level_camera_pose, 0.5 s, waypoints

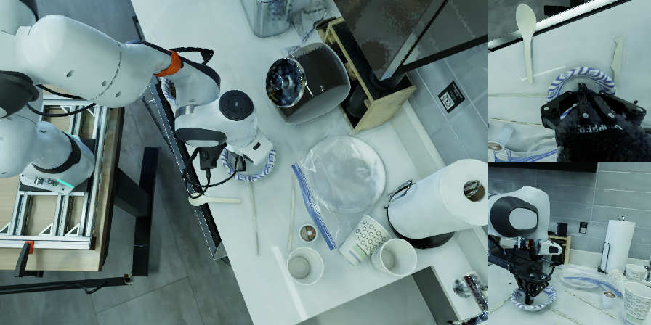R -17 1050 344, 0 100 0, -7 0 100, 6. Camera 1071, 0 95 30, 100 0 0
R496763336500600500493500600006

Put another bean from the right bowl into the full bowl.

R478743361500600500480500598000
